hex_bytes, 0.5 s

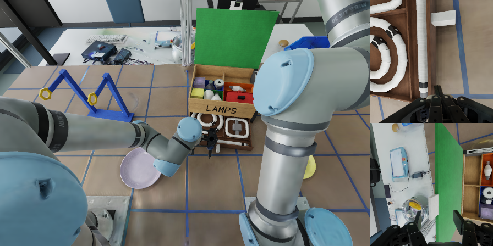R 212 277 800, 6 91 42, -14 42 -90, 60. L 21 709 355, 5 95 31, -15 32 -94, 0. Camera 750, -2 83 55, 100 2 0

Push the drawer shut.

8008008008008008005218356AA8828B17EB7F2FFF
